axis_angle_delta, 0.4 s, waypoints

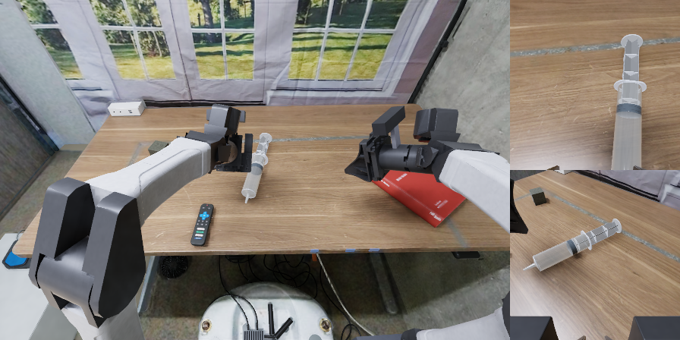R 399 -229 173, 65 59 -48, 66 -75 -2, 18. L 469 85 131, 73 -10 -68, -14 -99 -1, 74. Camera -15 34 624, 69 -2 -72, -5 -100 -2

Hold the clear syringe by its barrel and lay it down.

right position: 1.3 0.7 -1.8; rotation: 0.22 -0.19 0.96 12.9; gripper: 0.9
left position: 3.0 -4.1 -3.4; rotation: 0.09 0.49 -0.87 5.3
